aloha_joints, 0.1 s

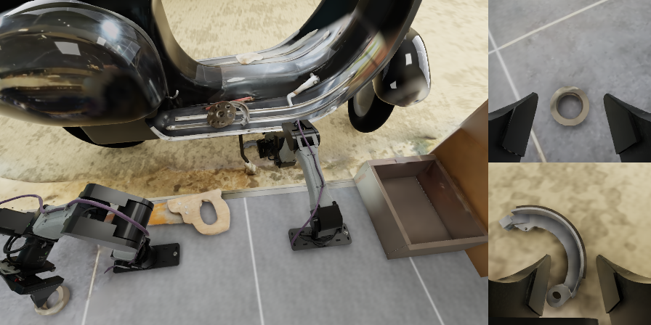R joints 5 165 79 58 -16 -8, 542 -194 24, 82 34 -45, 38 -93 -1, 60. L joints 76 66 32 -21 -63 -51, -79 539 335, -80 47 -38, 51 86 -1, 86. Camera -199 -3 1023, 55 -7 -83, -12 -99 0
[1.334, 1.156, 0.560, -0.364, -1.091, -0.890, 0.99, 0.085, 2.877, 1.383, 1.005, -0.277, -0.140, 0.69]

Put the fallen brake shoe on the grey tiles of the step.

[1.334, 1.156, 0.560, -0.364, -1.091, -0.890, 1.00, 0.086, 2.877, 1.382, 1.007, -0.273, -0.136, 0.24]
